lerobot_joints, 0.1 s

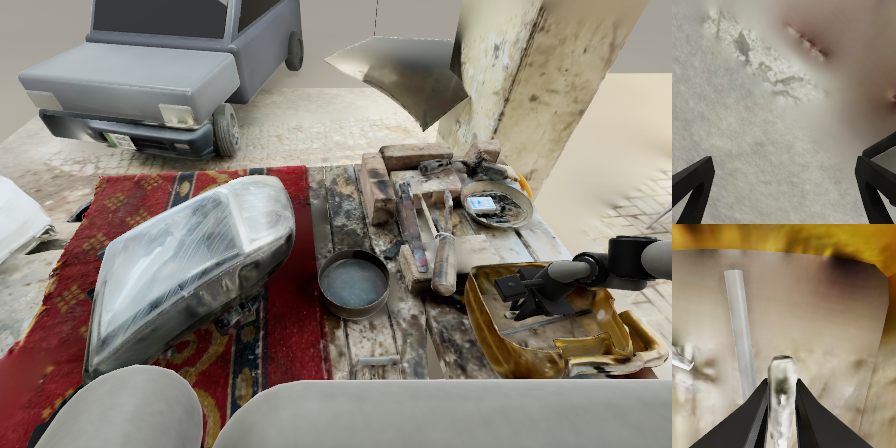R joints -45 57 -76 -72 -1 -12 -44, 406 -316 28, -5 26 -96, 99 15 -1, 16. L joints 46 20 50 -99 8 63 -8, -1 541 -101, -21 33 -92, 59 -70 -39, 89. Torso joints 704. Base. Camera 63 58 661, 69 1 -72, 0 -100 -1
{"right_j1.pos": -44.8, "right_j2.pos": 57.1, "right_j3.pos": -76.1, "right_j4.pos": -71.5, "right_j5.pos": -1.2, "right_j6.pos": -12.2, "right_j7.pos": -44.2, "right_grip.pos": 18, "left_j1.pos": 46.3, "left_j2.pos": 19.7, "left_j3.pos": 50.4, "left_j4.pos": -98.6, "left_j5.pos": 8.3, "left_j6.pos": 63.1, "left_j7.pos": -8.0, "left_grip.pos": 99, "t1.pos": 704.1, "forward.pos": 0.0, "left.pos": 0.0, "turn_left.pos": 0.0}

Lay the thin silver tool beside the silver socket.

{"right_j1.pos": -51.2, "right_j2.pos": 62.6, "right_j3.pos": -79.4, "right_j4.pos": -80.0, "right_j5.pos": 2.3, "right_j6.pos": -9.5, "right_j7.pos": -46.9, "right_grip.pos": 0, "left_j1.pos": 46.3, "left_j2.pos": 19.7, "left_j3.pos": 50.4, "left_j4.pos": -98.6, "left_j5.pos": 8.3, "left_j6.pos": 63.1, "left_j7.pos": -8.0, "left_grip.pos": 99, "t1.pos": 704.1, "forward.pos": 0.0, "left.pos": 0.0, "turn_left.pos": 0.0}
